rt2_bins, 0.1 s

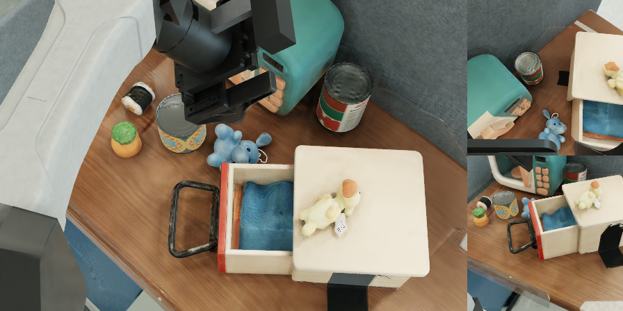R 359 108 161, 48 -39 -79, -68 -73 -5, 66. Camera 97 -135 770, 31 28 -91, 67 -74 0

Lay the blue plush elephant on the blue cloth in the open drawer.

0 129 131 124 129 129 122 27
